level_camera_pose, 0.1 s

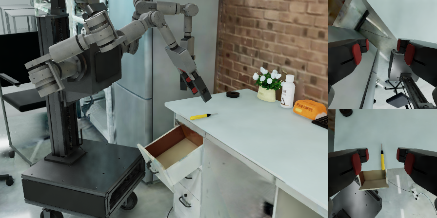R 185 558 1743, 48 86 19, 37 0 -93, 106. L 137 621 2122, 0 100 -3, -34 -3 -94, 106. Camera 687, 0 34 94, 100 0 0
R546640686548586519537500407106 L534655781500600497466497406106

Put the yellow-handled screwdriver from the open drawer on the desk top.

R546640685548586519538499407106
